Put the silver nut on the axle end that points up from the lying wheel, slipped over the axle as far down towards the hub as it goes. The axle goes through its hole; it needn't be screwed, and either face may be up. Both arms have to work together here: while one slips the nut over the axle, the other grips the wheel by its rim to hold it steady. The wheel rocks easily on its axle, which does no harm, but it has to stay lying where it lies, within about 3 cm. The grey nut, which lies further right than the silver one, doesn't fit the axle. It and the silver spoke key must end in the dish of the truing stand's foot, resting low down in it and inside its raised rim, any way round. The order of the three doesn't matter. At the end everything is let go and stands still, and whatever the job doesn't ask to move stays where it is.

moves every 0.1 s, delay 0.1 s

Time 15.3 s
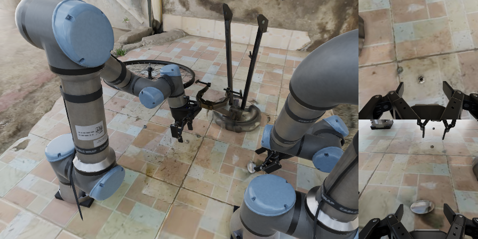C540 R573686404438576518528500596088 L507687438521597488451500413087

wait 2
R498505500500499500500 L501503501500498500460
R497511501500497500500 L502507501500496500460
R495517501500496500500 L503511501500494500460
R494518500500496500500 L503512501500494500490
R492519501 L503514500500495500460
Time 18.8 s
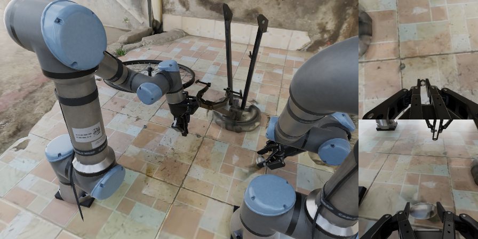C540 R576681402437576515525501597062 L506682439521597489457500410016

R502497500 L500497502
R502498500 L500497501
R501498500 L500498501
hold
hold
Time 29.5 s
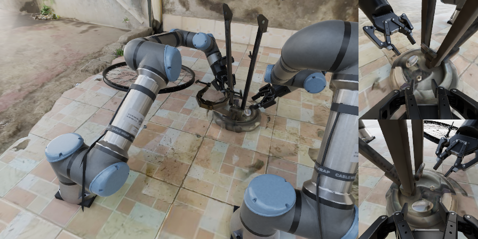C540 R586674484428569510514501599071 L563674503538567436414500449042

hold
hold
hold
hold
L500502500
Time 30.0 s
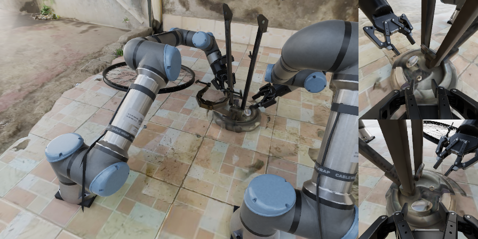C540 R587673484428569510514500599071 L563673503538567436414500449042

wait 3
L499501500
L493501501501499501500
L485500503502499503500
L474499504504498505500
L462495506506496507500
L451494506508495508500
L439494504510493510500
L429494502512492512500
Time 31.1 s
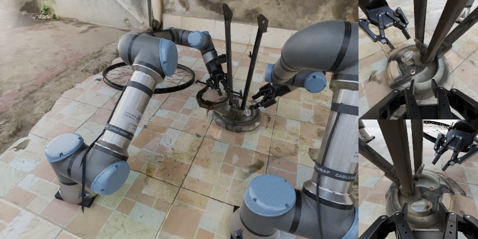C540 R587673484428569510514500599071 L554673505536572440415498447042

L419495497513491513500
L410497492514489515500
L403499486515488516500
L398501478516486516500
L394504471517485517500
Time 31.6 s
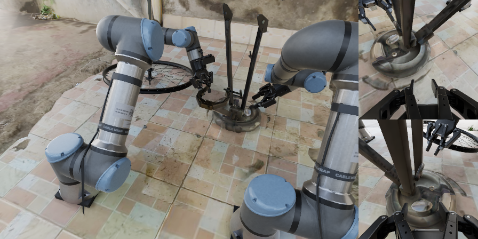C540 R587673484428569510514500599071 L530672503530583454422494438042

L391506463517484517500
L391509456517483517500
L392512450517482517500
L396514445517482517500
L401516442517482516500
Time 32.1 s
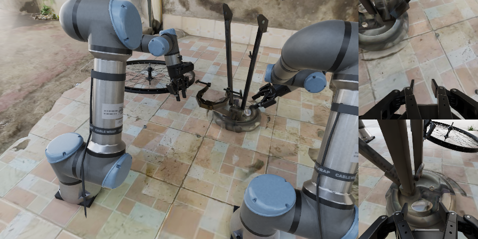C540 R587673484428569510514500599071 L498674492520594473434492425042

L407517440516482515500
L414518440515483514500
L423518442514484512500
L433517446512486511500
L444515452510487509500
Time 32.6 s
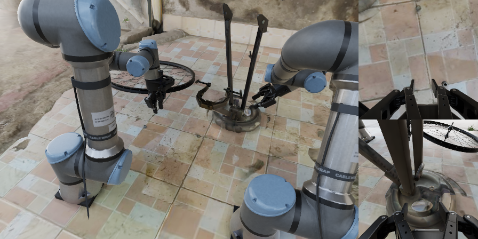C540 R587673484428569510514500599071 L471679474508599491450496414042

L456513460508490507500
L469509471506492505500
L480506481504495504500
L489503489503497502500
L494502494
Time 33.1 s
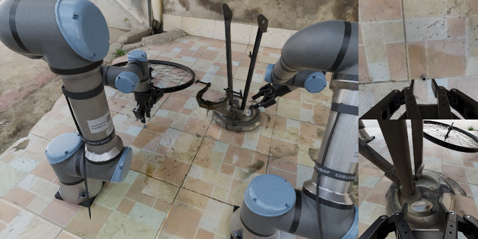C540 R586673484428569510514500599071 L459683463501600499459499409042

L497501497
L499500499
L499500499
hold
hold
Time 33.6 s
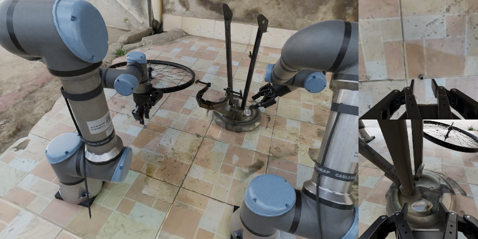C540 R586673484428569510514500599071 L458683462500600500460500408042

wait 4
L500504501500494500500
L500507501500487500500
L500508501500486500500
L500511501499483500500
L500511501499482500500
L500512501499482500500
L500511501500484500500
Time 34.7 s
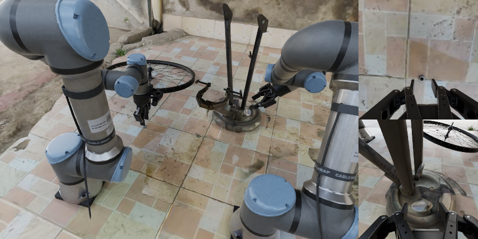C540 R586673484428569510514500599071 L458686462500600500474500403042

L500510501500485500500
L500509501500487500500
L500509500500487500500
L500508500500488500500
L500508500500489500500
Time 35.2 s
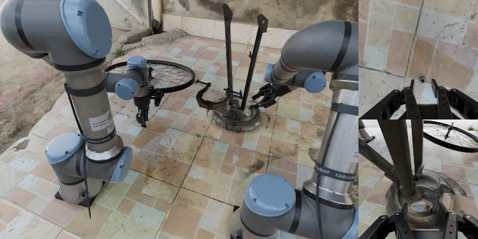C540 R586673484428569510514500599071 L458688462500600500489500401042

L500507500500491500500
L500507500499493500490
L500506500499496500490
L500506500499497500490
L500505500
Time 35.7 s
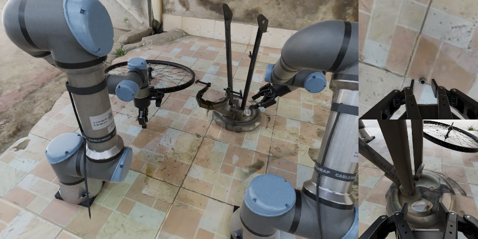C540 R586673484428569510514500599071 L458690462500600500498500400038

L500505500
L500505500
L500505500
L500505500
L500505500
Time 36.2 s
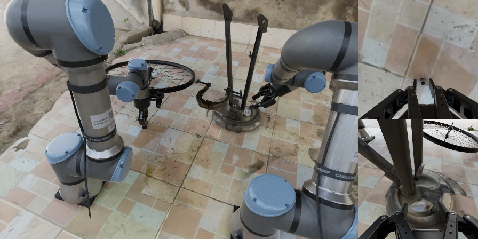C540 R586673484428569510514500599071 L458692463500600500499500400032

L500505499
L500505499
L500505499
L500504500500500500468
L500503500500500500468
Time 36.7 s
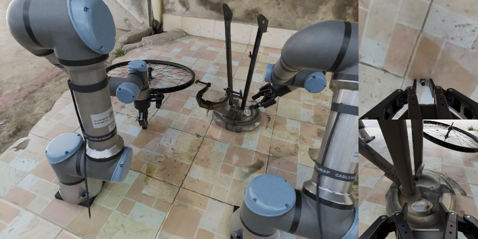C540 R587673484428569510514500599071 L457693462500600500499500400032

L501502500500500500468
hold
L500501499500500500481
L500501499500500500486
L500501499500500500486
